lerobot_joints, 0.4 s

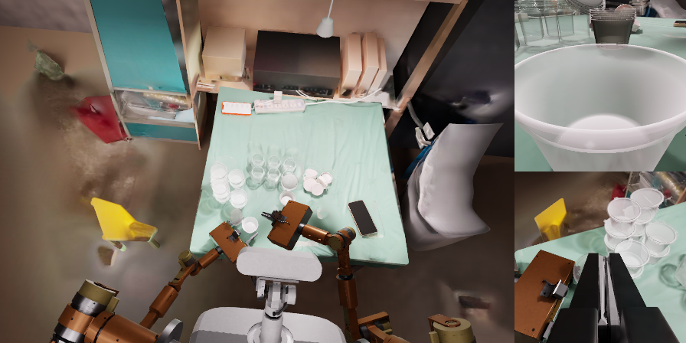R joints 157 -97 -90 -103 33 76 -43, 414 26 272, 39 78 -49, 90 -43 4, 0. L joints 41 101 -91 -66 -114 27 132, 437 93 27, 72 -69 -8, -69 -72 -1, 84. Camera 26 39 1441, 43 3 -90, 10 -100 2
{"right_j1.pos": 156.7, "right_j2.pos": -96.8, "right_j3.pos": -90.0, "right_j4.pos": -102.8, "right_j5.pos": 33.4, "right_j6.pos": 76.1, "right_j7.pos": -42.5, "right_grip.pos": 0, "left_j1.pos": 40.7, "left_j2.pos": 100.5, "left_j3.pos": -90.8, "left_j4.pos": -65.9, "left_j5.pos": -114.1, "left_j6.pos": 27.2, "left_j7.pos": 131.7, "left_grip.pos": 100}

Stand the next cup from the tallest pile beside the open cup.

{"right_j1.pos": 156.7, "right_j2.pos": -96.9, "right_j3.pos": -90.2, "right_j4.pos": -102.5, "right_j5.pos": 33.0, "right_j6.pos": 76.2, "right_j7.pos": -42.4, "right_grip.pos": 0, "left_j1.pos": 43.1, "left_j2.pos": 99.8, "left_j3.pos": -90.4, "left_j4.pos": -68.5, "left_j5.pos": -114.1, "left_j6.pos": 27.3, "left_j7.pos": 131.1, "left_grip.pos": 100}
